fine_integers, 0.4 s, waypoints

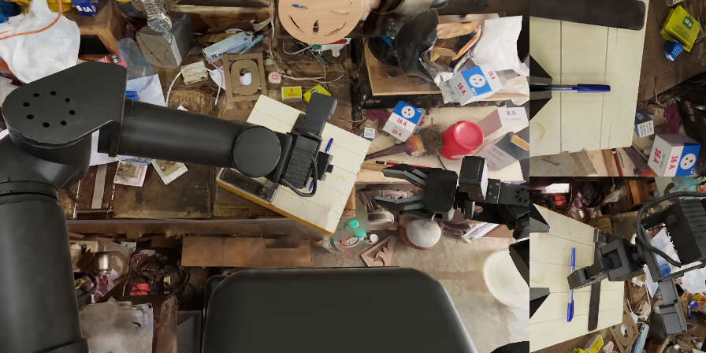R 309 -201 170, 29 81 -51, 94 -34 0, 53. L 387 -90 79, 25 -36 -90, -41 -88 24, 7. Camera 151 37 792, 28 0 -96, 0 -100 0
30924,-20123,16992,-19003,-13336,-10897,5299,38700,-9024,7896,27349,-5438,4624,706

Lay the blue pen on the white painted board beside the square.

30920,-20120,16991,-19002,-13338,-10896,5359,38654,-9056,6810,27323,-5462,4594,0
